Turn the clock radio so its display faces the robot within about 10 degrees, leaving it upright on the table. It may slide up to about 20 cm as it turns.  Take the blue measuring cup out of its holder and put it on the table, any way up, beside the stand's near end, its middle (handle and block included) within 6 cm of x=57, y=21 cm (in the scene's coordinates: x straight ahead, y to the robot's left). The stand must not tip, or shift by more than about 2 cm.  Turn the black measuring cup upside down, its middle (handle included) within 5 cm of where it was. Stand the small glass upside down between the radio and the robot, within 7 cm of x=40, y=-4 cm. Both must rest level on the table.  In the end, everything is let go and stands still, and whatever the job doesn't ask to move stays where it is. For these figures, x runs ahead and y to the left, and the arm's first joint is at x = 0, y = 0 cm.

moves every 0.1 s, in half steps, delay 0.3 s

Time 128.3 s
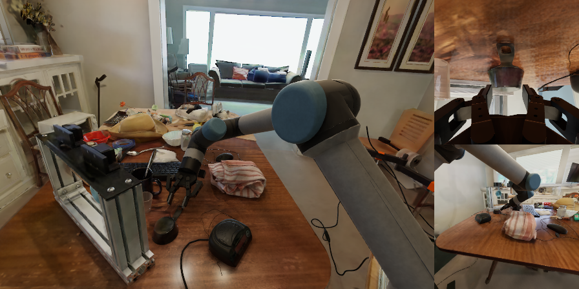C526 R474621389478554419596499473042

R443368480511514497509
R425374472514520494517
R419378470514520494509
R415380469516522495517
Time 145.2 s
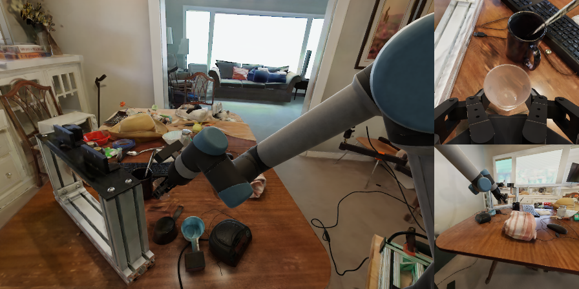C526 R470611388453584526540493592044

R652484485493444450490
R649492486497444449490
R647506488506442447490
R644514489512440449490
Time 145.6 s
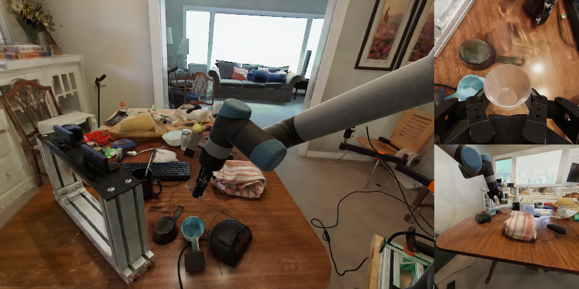C526 R495607385473596508507494600044

R637530491521440448490
R633538492525438449490
R631546491531436449490
R629548490531436449490
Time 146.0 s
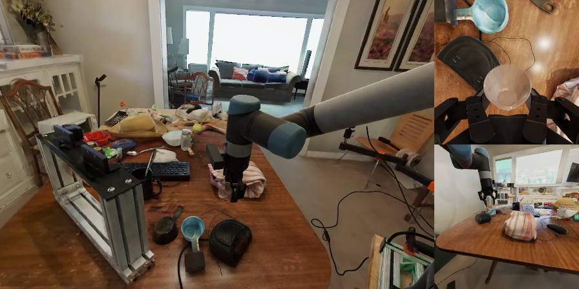C526 R525608382507599510464493593044

R614552490529442455490
R602554490526448458490
R569564494517464472490
R544574495510478482490
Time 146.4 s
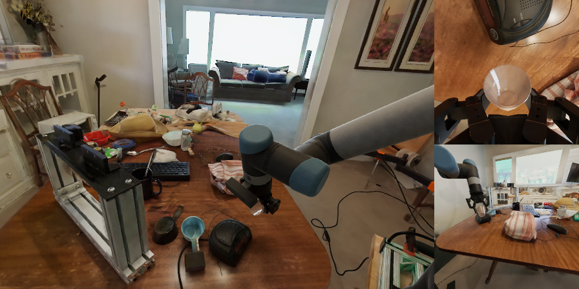C526 R548617380529589536428495570044

R515568498502492494490
R507560498
R500538500
R503528499
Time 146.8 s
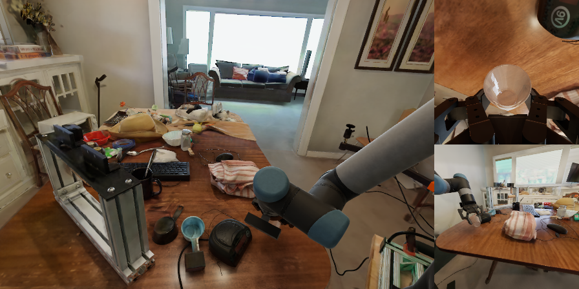C526 R558629379532581549417499556044

R503512499498500499528
R503508499498500499528
R502504501498500499528
R502502501501500498522
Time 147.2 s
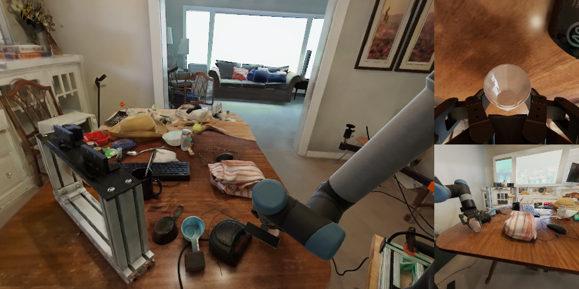C526 R558634379532581549417500556044

R502502501492500504510
R500500500484500510500
R500496500461500525500
R500492500447500536500
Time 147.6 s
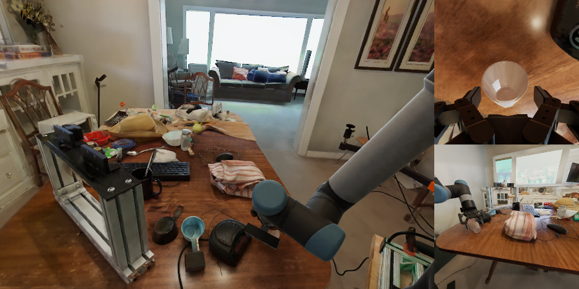C526 R558634379532581548417500556072

R500488500433502546500
R498488499431502547500
R497490501428500549500
R497494503430500549500
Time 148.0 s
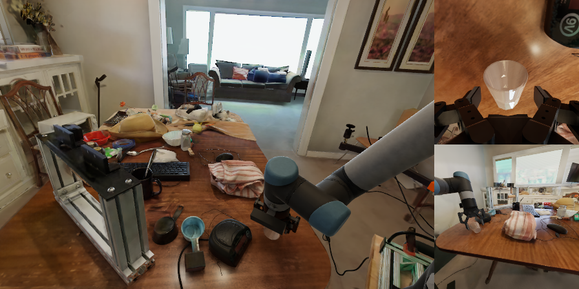C526 R558633379514597521417501556072

R497502503430500549500
R497508501430502549500
R499512502431500547500
R499512504436500545500
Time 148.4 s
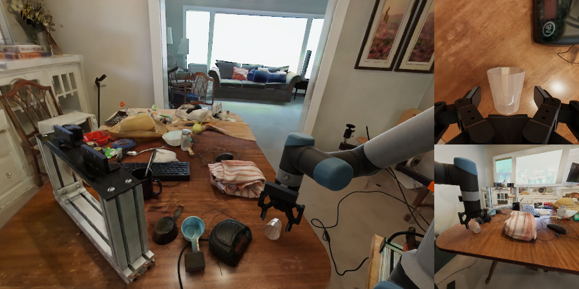C526 R557632378484595475417501556072

R501510504452500533500
R501506504468500521500
R501502503487500508500
R501500504494500505500
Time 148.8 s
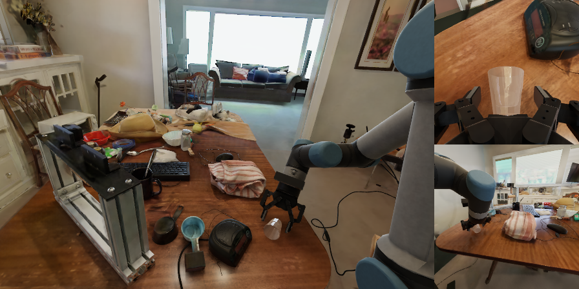C526 R557634378460569440417500555072

hold
hold
hold
hold
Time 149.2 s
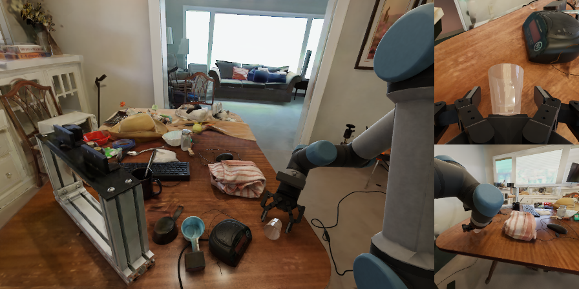C526 R557634378458564436417500555072

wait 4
R499500497
R498500493
R499500491
R499500491500498500500
R498500493500498500460
R498498493500498500460
R499496496500498500460
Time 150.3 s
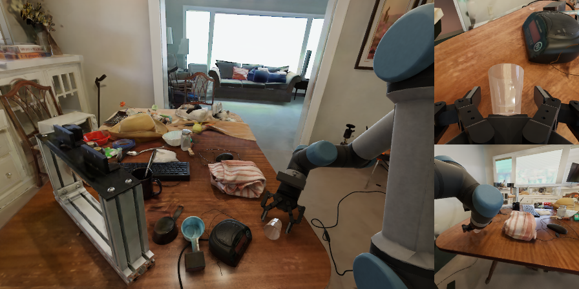C526 R557635377457564436417500555072

R499496496500498500460
R499496496501498498460
R499496497501500498460
R499492497508500494460
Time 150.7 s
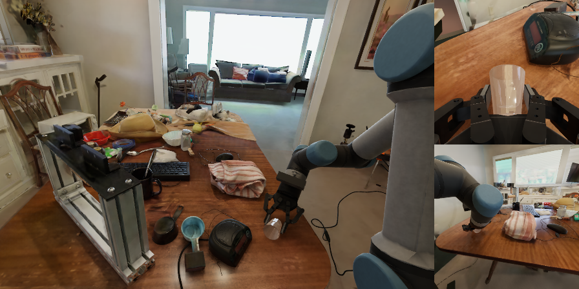C526 R557634377458564435416500555045

R499488497515500492490
R501478498531498481490
R500470500543498472490
R500470500556500461490
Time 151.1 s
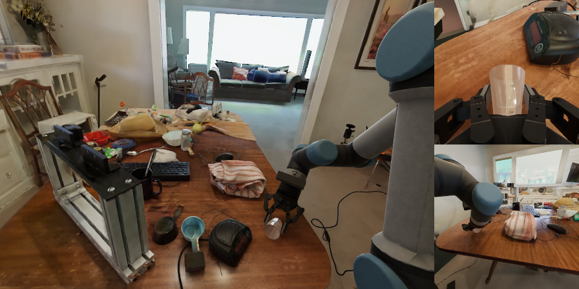C526 R557633377460567438416500555045

R500476500563500459490
R501488498568500457490
R501496498571498453490
R499500496572500451490
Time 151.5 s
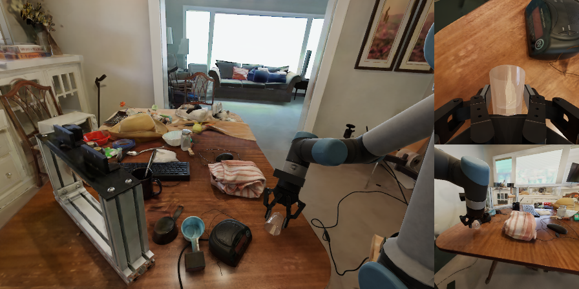C526 R558629378477590464416501555045

R501500496574500452490
R501498496573500454490
R501500496573500454490
R499500496569500453490
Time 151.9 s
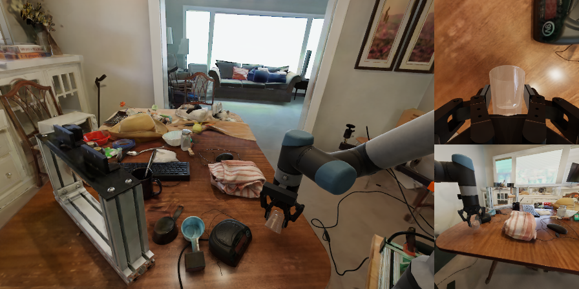C526 R558628378506599509416501555045

R501500496569500455490
R501504496553498464490
R501508498539498477490
R499516497518500489490
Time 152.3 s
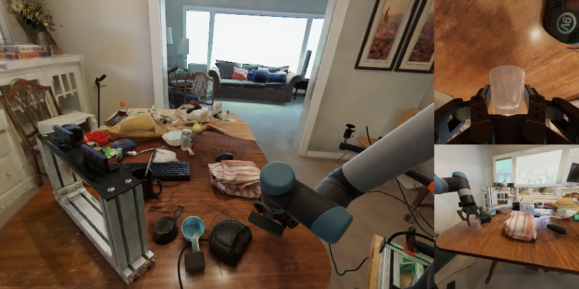C526 R558628378534579550417501555045

R498520499508500496490
R496518499
R498514499
R499506497500500500530
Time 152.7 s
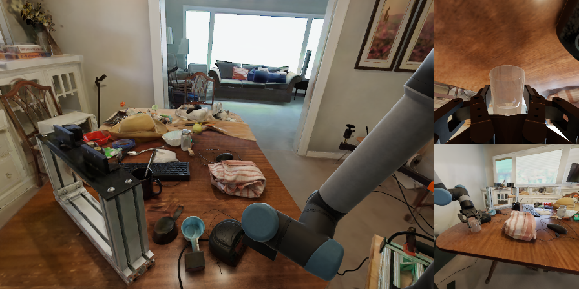C526 R558631378542566563417500555045

R499502497500500500530
R499500497500500500530
R499500497500500500523
R499498497500500500511
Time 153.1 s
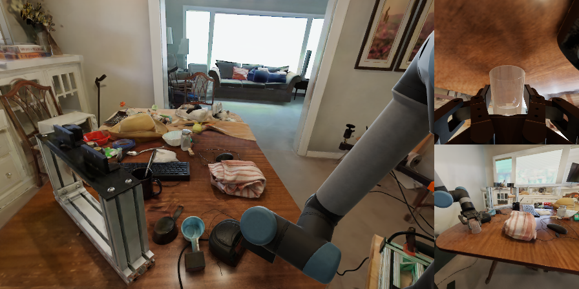C526 R558632378542566563417500555051

hold
hold
hold
hold
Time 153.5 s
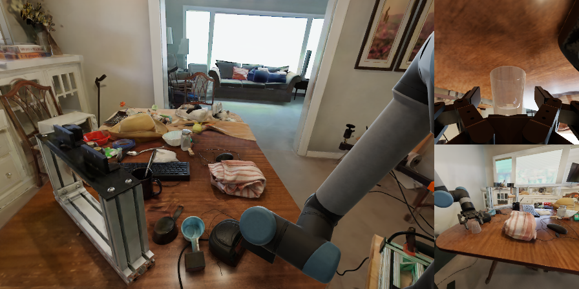C526 R558632378542566562417501555074

R497490495
R495480490
R486454479
R478434470497500503500
R475402467486500510500
R479384468475500519500
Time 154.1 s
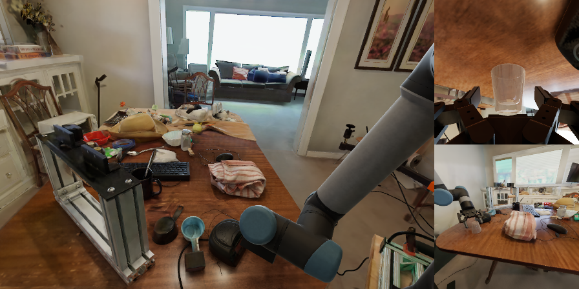C526 R557629376542566562417501555074

R481372473467500523500
R484378478465500525500
R489410488473500519500
R494440494481500513500
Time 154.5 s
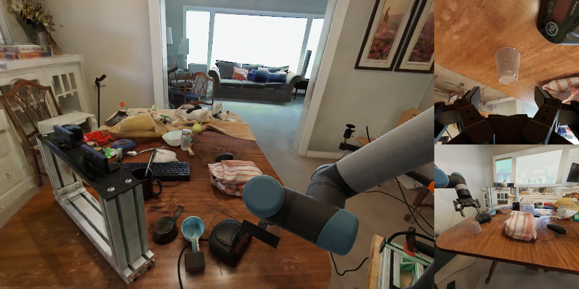C526 R553610370535577553416500555074

R498474499492500504500
R500488500
hold
hold
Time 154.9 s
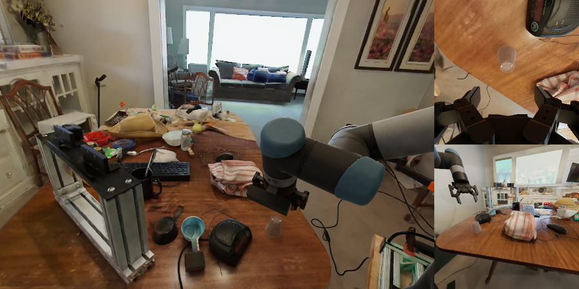C526 R551597368527587542416500555074

hold
hold
hold
hold
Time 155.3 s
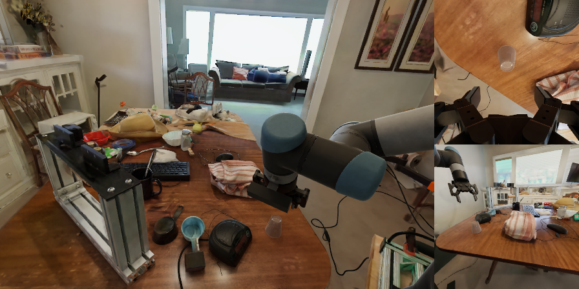C526 R551597368528587542416500555074

hold
hold
hold
hold
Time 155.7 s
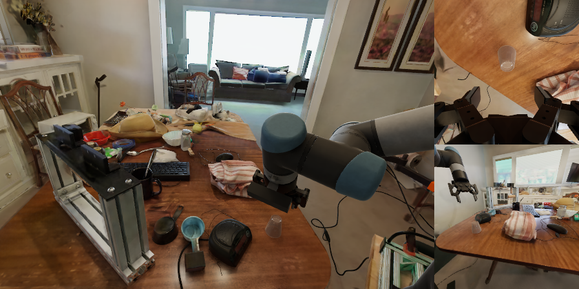C526 R551597368528587542416500555074

hold
hold
hold
hold
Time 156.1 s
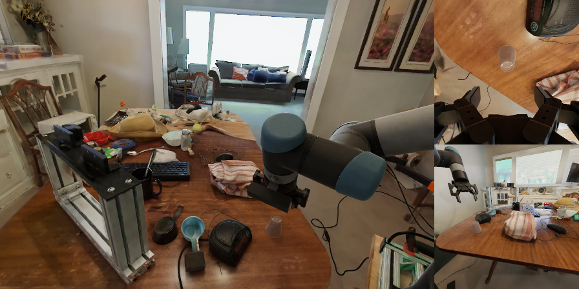C526 R551597368528587542416500555074

done
